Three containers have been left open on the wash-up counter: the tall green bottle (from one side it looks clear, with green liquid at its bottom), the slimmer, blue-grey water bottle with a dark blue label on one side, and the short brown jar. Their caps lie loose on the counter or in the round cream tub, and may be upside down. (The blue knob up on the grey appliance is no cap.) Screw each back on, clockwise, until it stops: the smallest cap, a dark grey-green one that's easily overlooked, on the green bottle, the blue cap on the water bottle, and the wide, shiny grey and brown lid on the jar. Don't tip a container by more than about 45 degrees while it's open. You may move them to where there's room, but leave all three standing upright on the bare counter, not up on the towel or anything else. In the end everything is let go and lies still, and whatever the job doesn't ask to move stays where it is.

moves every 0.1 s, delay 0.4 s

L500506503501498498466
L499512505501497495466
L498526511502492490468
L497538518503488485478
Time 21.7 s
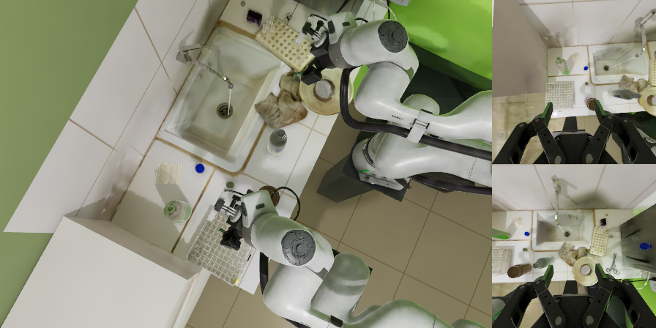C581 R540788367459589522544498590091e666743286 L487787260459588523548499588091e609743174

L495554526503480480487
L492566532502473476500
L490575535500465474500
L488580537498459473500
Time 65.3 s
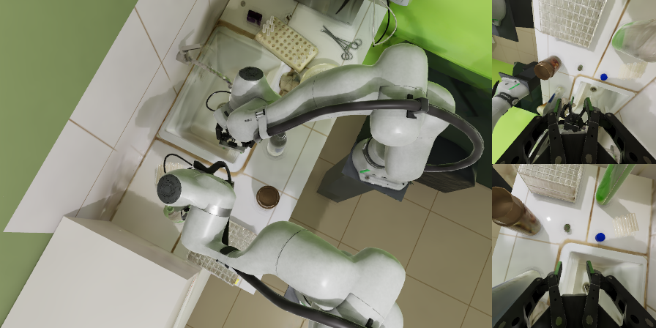C581 R489858323481586452404494527057e582723322 L480833287524596513406519527057e551717214

R491488492494499504500 L507564508496516509500
R491489492495499504500 L506561508497512507500
R491490493495499504500 L505553509498508504500
R491490493496499504500 L504547508499505501500
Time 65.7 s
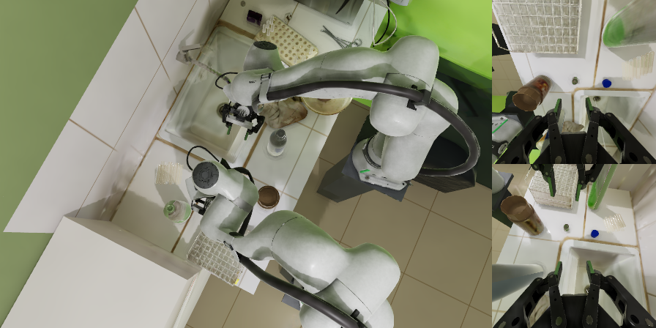C581 R491854329476579443405493531057e584722325 L483854287507600503412504548057e545718218

R493492495497500503500 L502536507
R496495498 L499528505
R498498499 L498517505
L497510506
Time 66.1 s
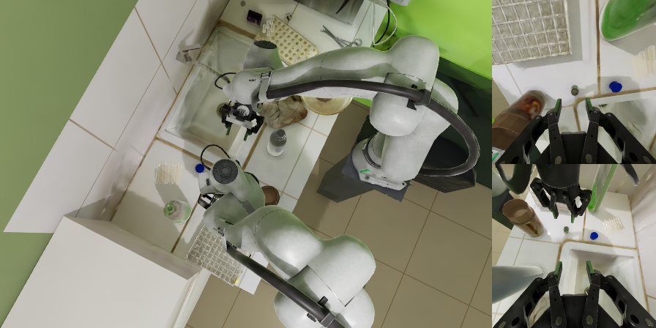C581 R490853328475577441405492530057e584722325 L485870288499600500418499557057e535722222

L496505506
L496503506
L496503506
L497503505
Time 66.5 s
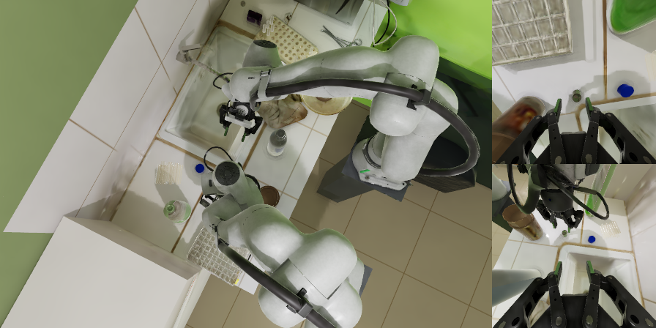C581 R489852327473575440405491531057e584722325 L486876288500600500419500558057e528724224

L498503504
L499503503
L500502501
hold
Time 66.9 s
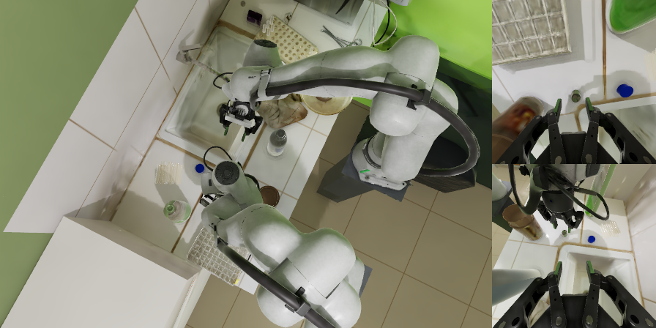C581 R489852328473575440405491531057e584722325 L485876288500600501418499558057e528725225

hold
L500499498
L500499498
hold
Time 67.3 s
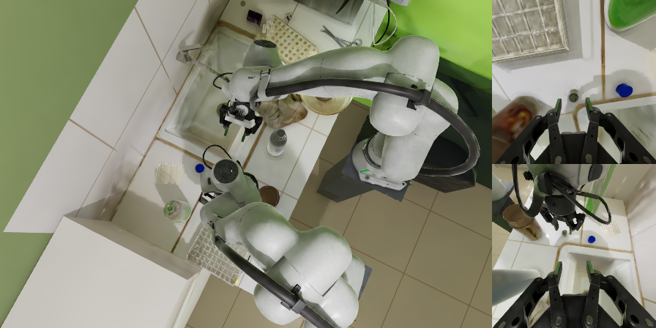C581 R489852327473575440405491531057e584722325 L485877290500600501418500558057e526725225

hold
hold
hold
hold
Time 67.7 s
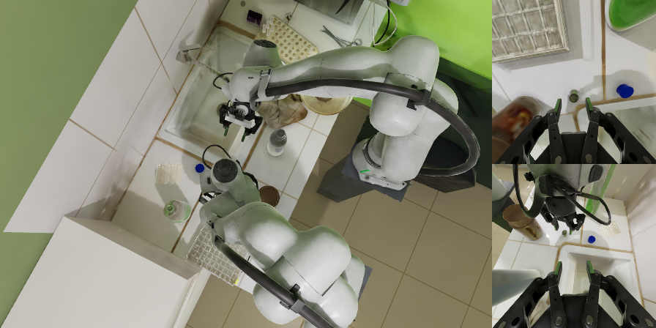C581 R489852327473575440405491531057e584722325 L485877289501600500418501558057e526725226

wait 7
L500500500
L500502500
L500507500
L501512501
L501517502
L502521503
L502520505
L501518507
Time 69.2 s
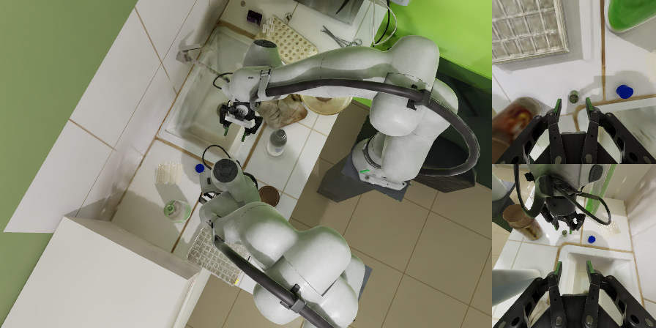C581 R489852327473575440405491531057e584722325 L484878289500600499418500558057e526726226

L500514508
L499511509
L499508509
L499507508
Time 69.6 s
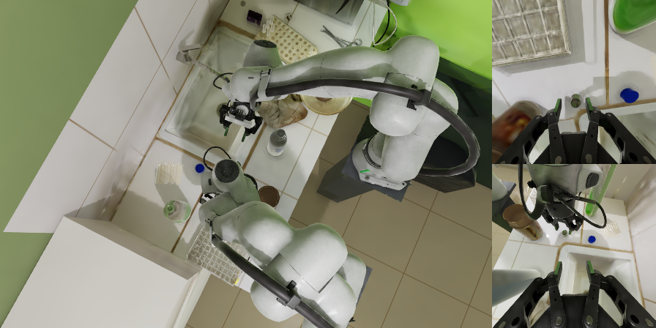C581 R489852327473575440405491531057e584722325 L485881288500600498418501558057e524727227

L499507508503500500460
L499507507503500500460
L500507506502500499460
L500506504501500499460
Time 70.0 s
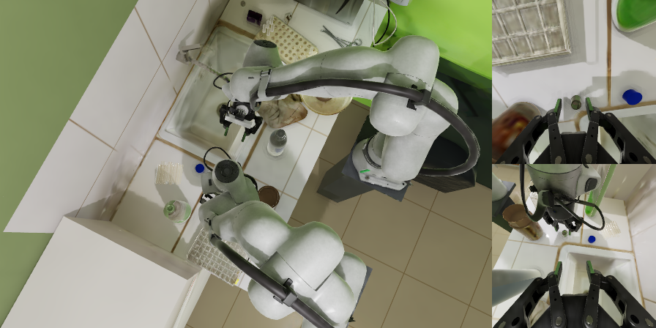C581 R489852327473575440405491531057e584722325 L485882288500600498418501558057e523727228

L500503503501500499465
L499501502501500500473
L499501502501500500473
L499501502501500500473
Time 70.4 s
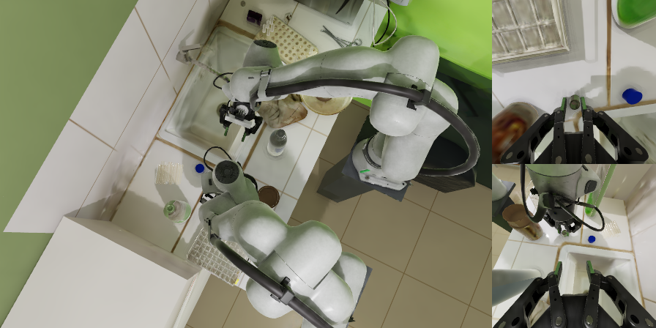C581 R489852327473575440405491531057e584722325 L485883289500600500418500558027e522728228

L499501502
L499501502
L499501502
L499501502
R501500500500499500534 L499495502
R501500500500499500534 L499489502
R498499498499500500532 L498477501
R496499495497500500522 L497465500
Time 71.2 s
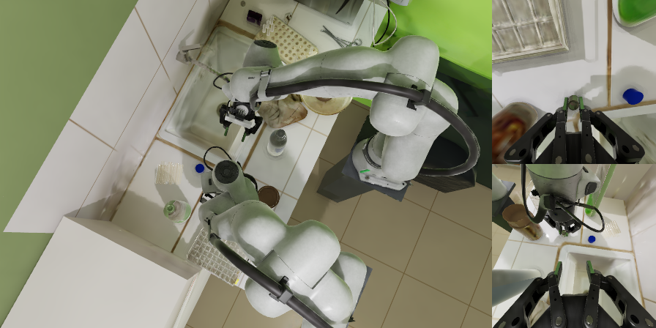C581 R489852327473575440405491531057e584722325 L485883289500600500418500558027e522728228

R488497486493503502513 L494449495500499500490
R480495477489505503500 L491438489498499500490
R468493463483507506500 L485432483498498501490
R459491453479507508500 L481430479498497501490
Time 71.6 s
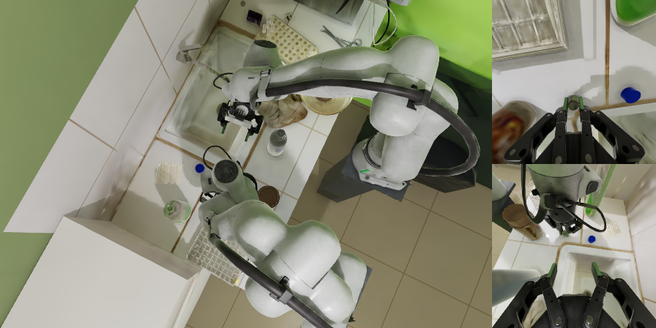C581 R489852327473575440405491531087e584722325 L484881291500600501418499557027e524727227

R450490446476508510500 L476430475498495500490
R445490443475508511500 L473431473498494500490
R444491444474507512500 L468430471499493499490
R444491446474506512500 L465430471500492498490
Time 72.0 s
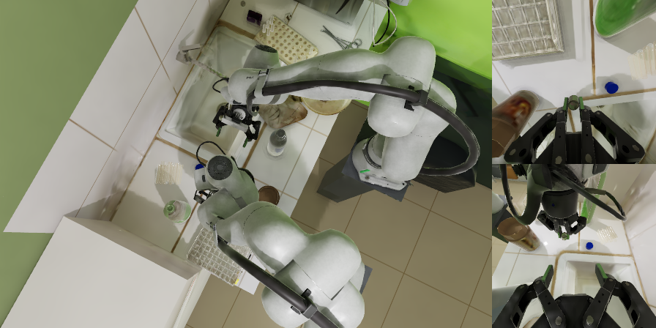C581 R483850318465566434409492540091e581724325 L479865291499600501416499554027e533722222

R446492452475504512500 L463430470501491497490
R448493456476503511500 L462431470501490497490
R451495460479501510500 L463434472501490497490
R454497462482500510500 L464437473501491497490
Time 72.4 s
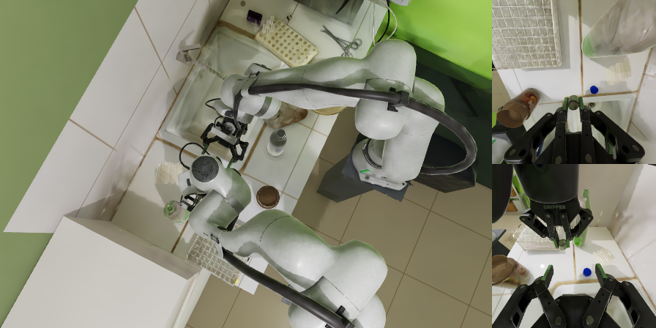C581 R469847300453544423414496550091e573728325 L468846284498600500411498546027e544718217

R460498467487500508500 L466445476501491497490
R465498471491499507500 L467452477501492497490
R472497478494499506500 L472469480501493497490
R477495483496500506500 L476483483501494497490
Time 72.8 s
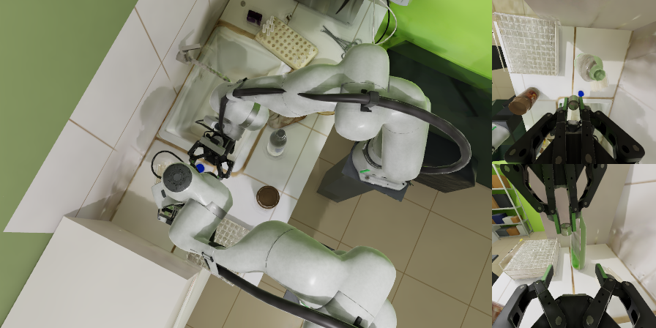C581 R458847287448524418415501553091e562735326 L454826276498600499406498535027e548717213

R483494491497500505500 L483500488500496496490
R487493497498500505500 L488511491500497496490
R490493500499500504500 L494515495499499497490
R491493502499500504500 L498515497
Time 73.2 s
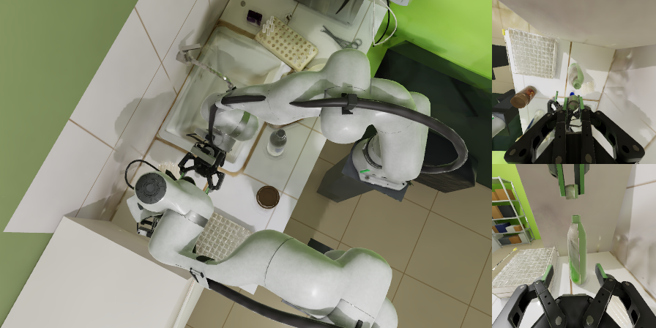C581 R451848278448518416415503553091e556740326 L443814269497600500404497526027e546717212

R492494501499500504500 L499509499
R492494501499500504500 L500504499
R493495501499500504500
R495496501498500503500
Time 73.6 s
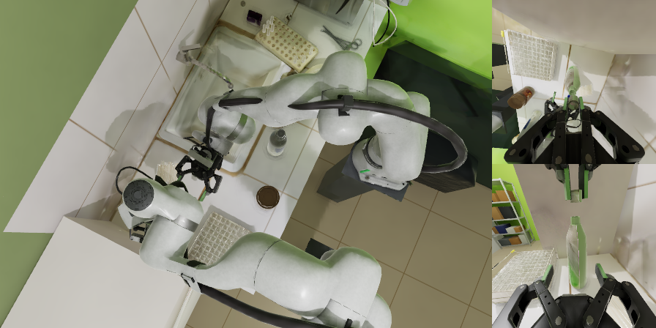C581 R450848277448517416415503553091e555741325 L440818267500600500403500524027e542718213

R498498501 L501498499
L501498499
L501498499
R500499502 L501498499
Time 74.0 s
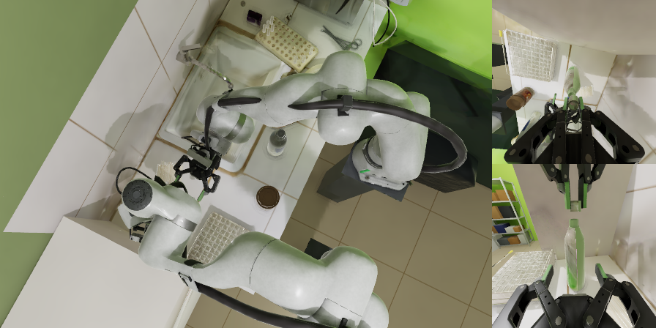C581 R448847277448515416415500553091e555742325 L440820267500600500403500524027e541718213

L501498499
L501498499
L501498499
L501499499
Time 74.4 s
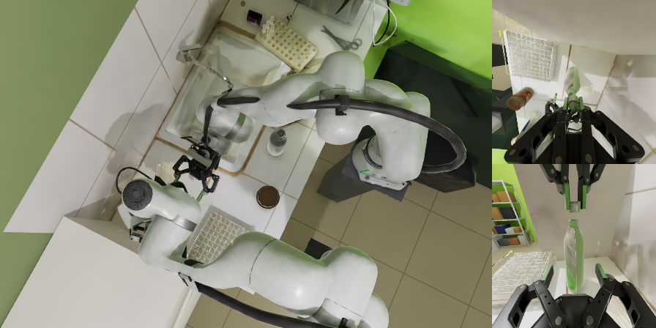C581 R448847278448514416415500553091e554743326 L440820267500600500403500524027e541718213

hold
hold
hold
hold
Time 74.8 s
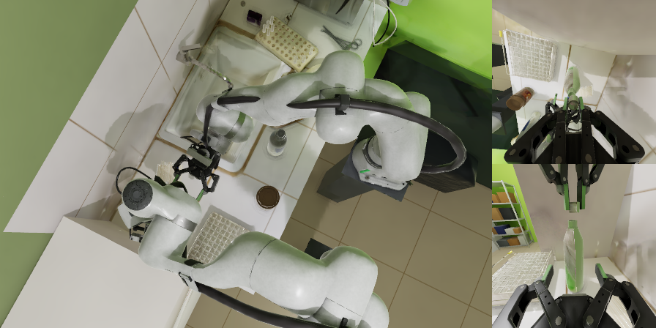C581 R448847278448514416415500553091e554743326 L439819267500600500403500524027e541718213

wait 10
R500500498
R498501495
R495501490
R491503486
R487504482
R483507478
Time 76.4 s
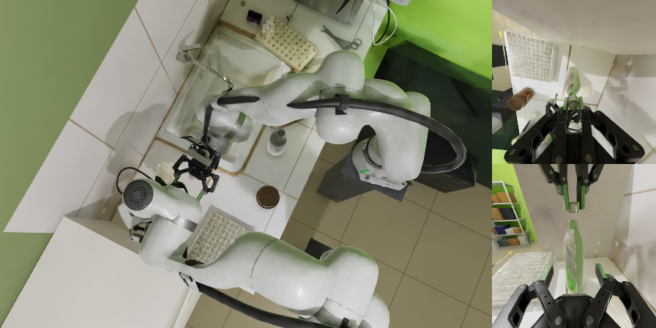C581 R448846277448513416415500553091e554743326 L440819267500600500403500524027e542718213

R481509476
R480510474
R481511476
R482511478
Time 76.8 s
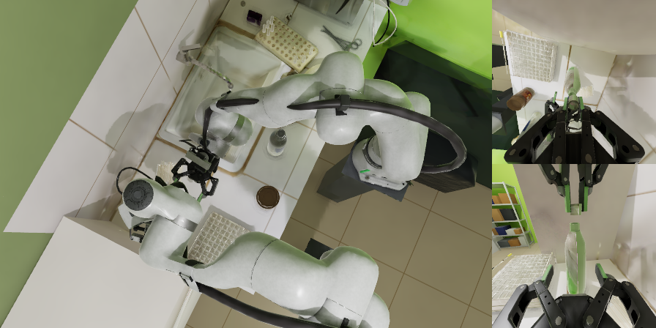C581 R446846273448513415415500552091e553743325 L440819267500600500403500524027e542718213

R484510482e490511484
R485509485e491510484
R487509489
R489508492
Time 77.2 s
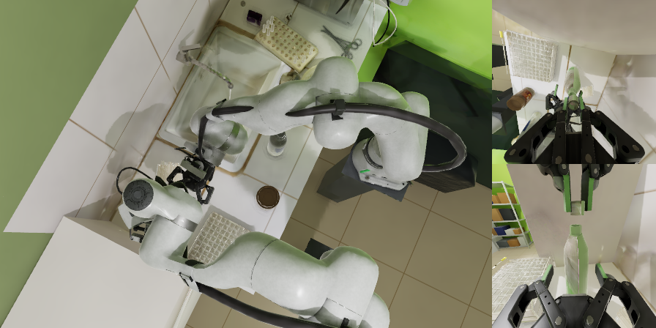C581 R442847267448513415415500552091e551745323 L440819267500600500403500524027e542718213

R491507496
R492507499
R493507500
R494507499
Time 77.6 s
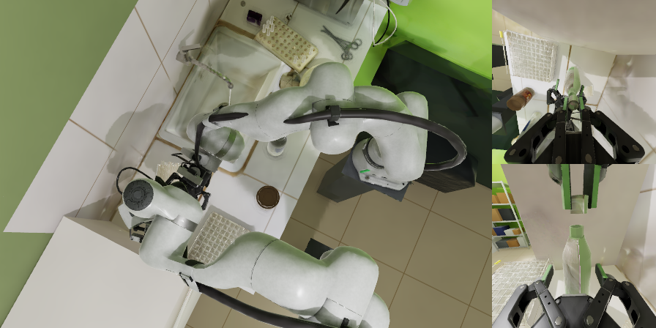C581 R440847263448512415415500552091e550747321 L440819267500600500403500524027e542718213

R495506498501501498460
R497504497501500499460
R499502498501500499460
R500500500500500500460
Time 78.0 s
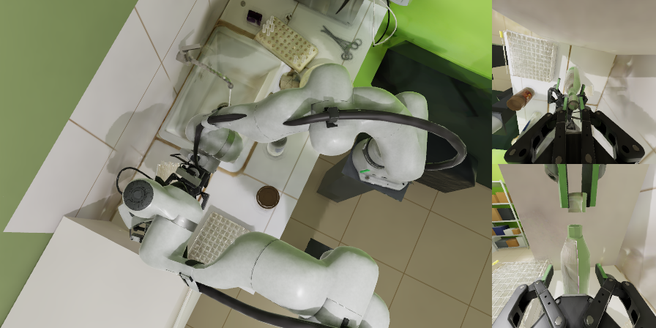C581 R439848263448513416415500553091e549748320 L440819267500600500403500524027e542718213

R500499502500500500460
R501499502500500500460
R501499502500500500460
R501499501500500500460
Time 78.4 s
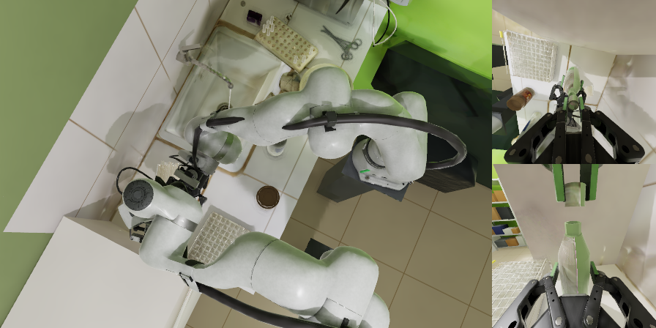C581 R438849262448514416415500553059e548748318 L440819267500600500403500524027e542718213

R501499501500500500460
hold
hold
hold
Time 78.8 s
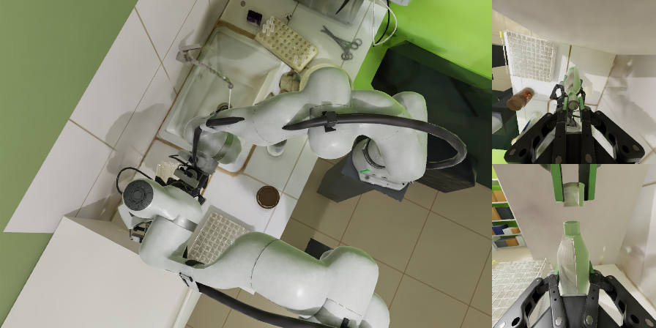C581 R438849262448514416415501553057e548748318 L440819267500600500403500524027e542718213

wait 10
R502499499
R502499499 L501501500
R502499499 L501502500
R502499499 L501505500
R502499499 L501507499
R502499499 L501510499
L500512500
L499513501
L498513501
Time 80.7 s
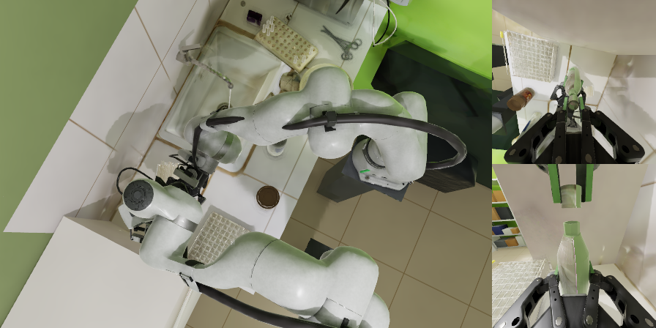C581 R438849263448514416415501553057e548748318 L440820267500600499403501524027e542718213

L497514502
L496514502
L497514502
L497514502
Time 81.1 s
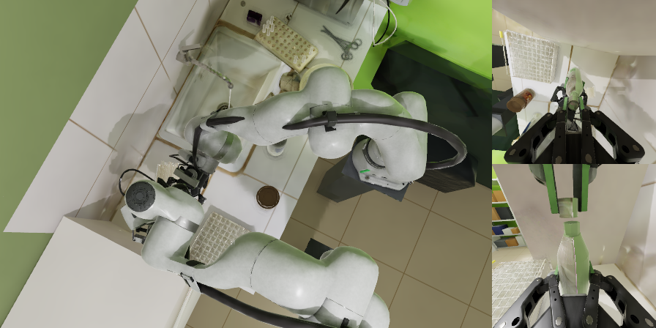C581 R438849262448515416415501553057e549748318 L441823266501600499403501524027e541718213

R499499502 L497511502
R499500501 L497509501
L497507501
L497506501
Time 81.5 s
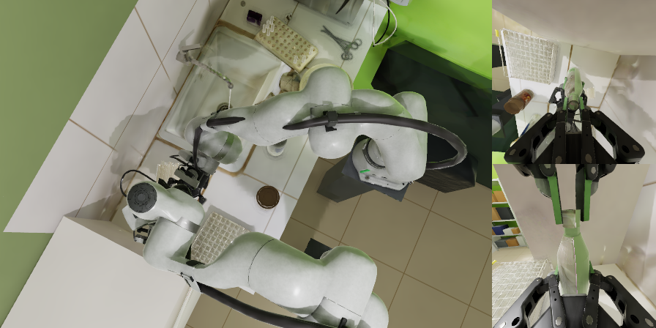C581 R438849262448514416415501553057e549748318 L441825266500600500403500524027e541718213

L498506501
L498506501
L498506501
L498506501
L498506501
L498506501
L498506500
L498506500
L498506500
L498506500
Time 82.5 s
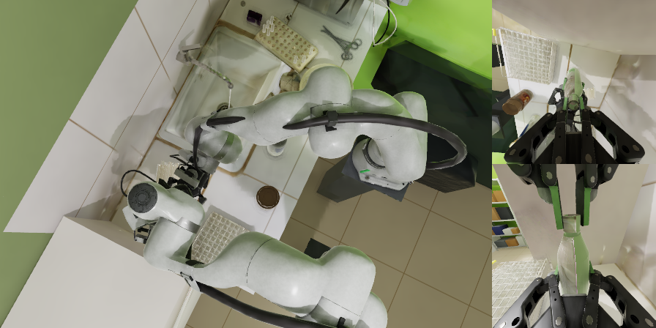C581 R438849263448515416415501553057e549748318 L441826267500600500403500525027e540718213

L498506500
L498506500
L498506500
L498506500
L498506500
L498507500500519500490
L498507500500538500490
L498507500500553500490
L498507500500559500490
L498507500500562500490
L498507500500564500490
L498507500500564500490
L498507500500564500490
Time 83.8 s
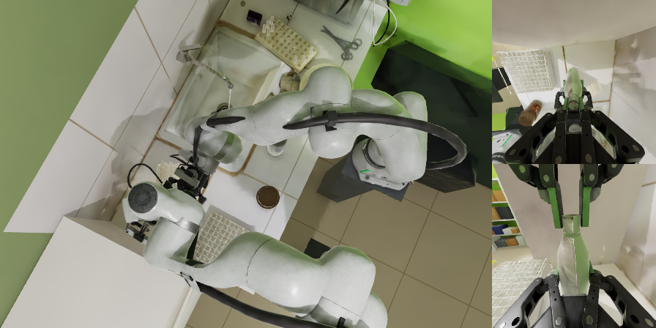C581 R438849262448515416415501553057e549748319 L440826267500600500423500564027e540718213

L498506500500564500490
L498505500500565500490
L498505500499565500490
L498505500499565500490
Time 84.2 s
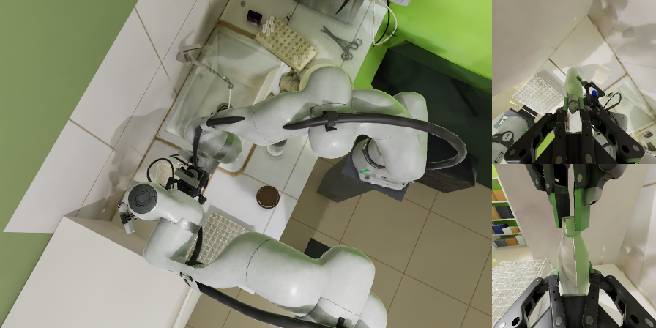C581 R438849262448515416415500553057e549748319 L441827267500600500478500598027e540719213

L498505500499565500490
L498505500499565500490
L498504500499565500490
L498505499499565500490
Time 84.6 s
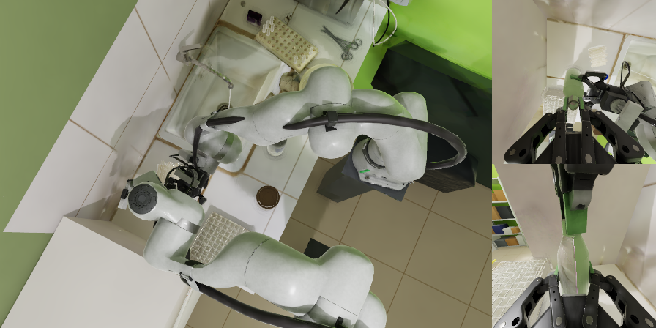C581 R438849262448515416415500553057e549748319 L441827267500600501544500590027e539719213

L498505499499565500490
L500500500500500500490
L500500500500500500490
L500500500500491500490
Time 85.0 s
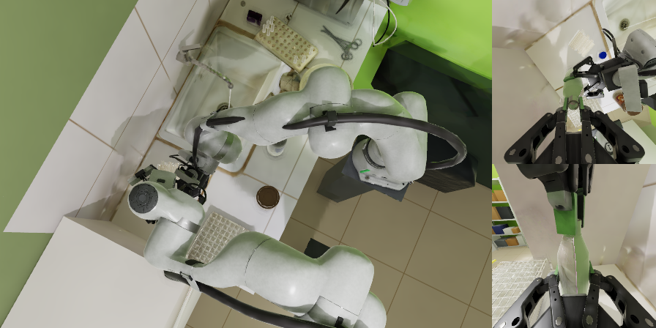C581 R438849262448514416415500552057e549748319 L441828267500600501589500545027e539719213

L500500500500493500490
L500500500500503500490
L500500500500512500490
L500500500500520500490
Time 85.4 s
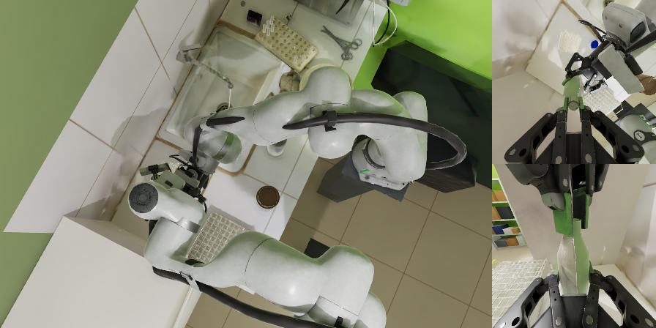C581 R438849262448514416415500553057e549748319 L441828267499600501597500526027e539719213

L501500500500525500490
L500500500500500500490
L500500500500500500490
hold
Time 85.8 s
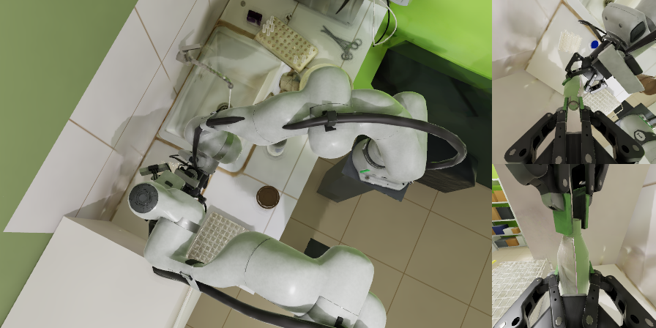C581 R438849262448514416415501553057e549748319 L440828267499600501598501520027e539719213

hold
hold
R500500501500500501534 L500500500500500500530
R500500501500500501534 L500500500500500500530
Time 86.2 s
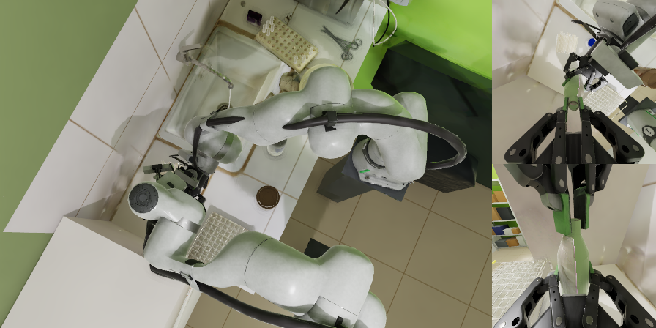C581 R438849262448514416415501553057e549748319 L440827267499600501599501514027e539719213

R500500501500500501534 L500500500500500500530
R501501501501501500526 L500499501500500500522
R502503501501501500517 L500498502500500500513
R502504501501501500508 L500498502
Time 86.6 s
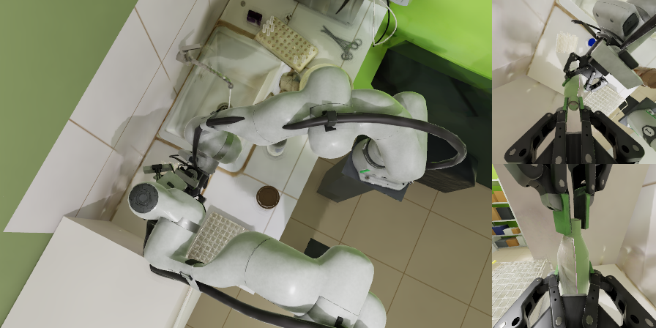C581 R438849262448514416415501553065e549748319 L440828267499600501599501514034e539719213

R502504501 L500498501
R502504501
R502504501
R502504501
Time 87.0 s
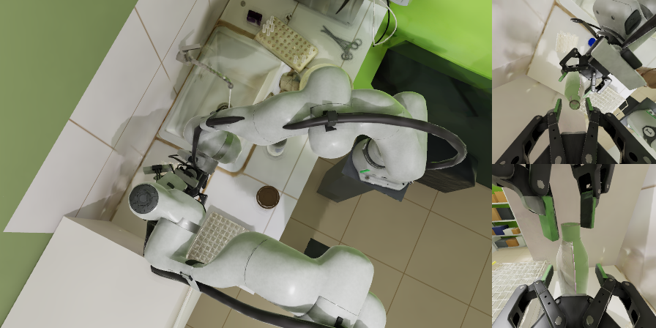C581 R438848262448514416415500552091e549748319 L440828267499600501599501514057e539719213

R501503501
hold
hold
R501499502 L500497500
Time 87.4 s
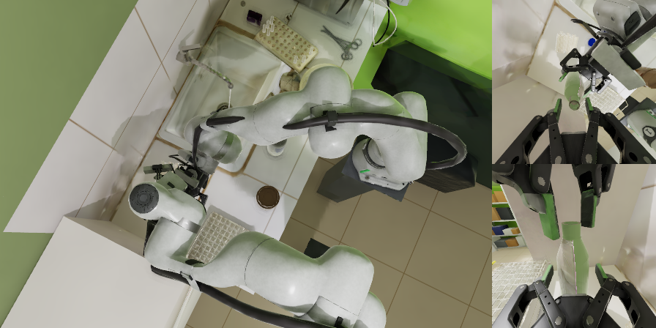C581 R438849262448514416415500553091e549748319 L440828267499600501599501514057e539719213

R502499504 L501495500
R506498509 L501489499
R509496514 L502482499
R515494523 L503470498
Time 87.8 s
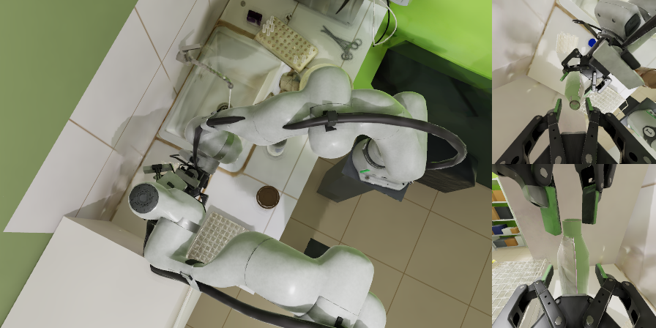C581 R438849263447514416415500553091e549748319 L440828267499600501599501514057e539719213

R520491529 L504461498
R525490532502497498500 L505450498
R527491533504496497500 L505444499
R526495529510495493472 L506438500
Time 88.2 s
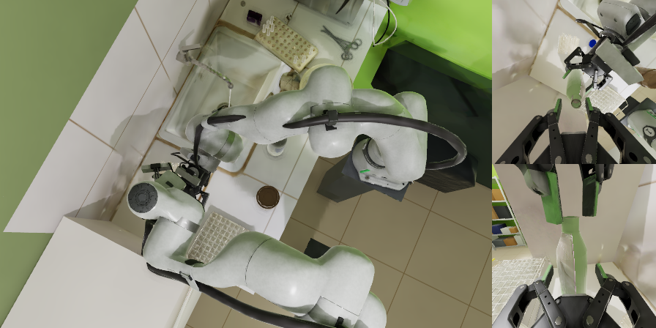C581 R439850266446515417416500555091e550747320 L439824268498600501599502514057e541718213

R524498525515494489472 L506434501
R520505523522494484474 L506437501
R517509521528494480485 L505441502
R515514522533495478494 L505455502501501497500
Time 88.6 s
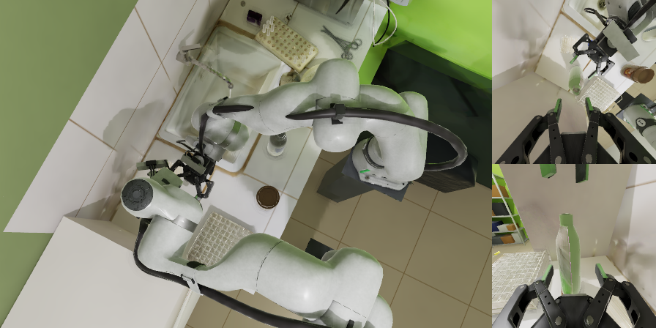C581 R444850277446520418417498555089e553743321 L439809267497600500599503514057e545718212

R514518524537495477500 L504467503501501497500
R512521527539496477500 L504483504501501497500
R510523531540497477500 L503493504501501497500
R507524532540498478500 L503499503501501497500
